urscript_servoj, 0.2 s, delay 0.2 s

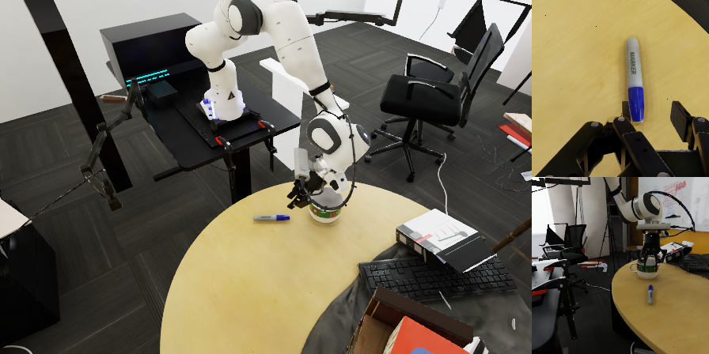R joints 3 47 -1 -98 -31 119 -29, 559 -72 93, -33 -47 -82, -79 61 -4, 46. Camera 1113 -566 916, -59 42 -69, 58 82 0
servoj([0.0534, 0.8185, -0.0141, -1.7102, -0.5372, 2.0694, -0.5102])
rq_move(124)

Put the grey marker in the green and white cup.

servoj([0.0351, 0.8258, -0.0091, -1.7370, -0.5668, 2.1035, -0.5832])
rq_move(123)
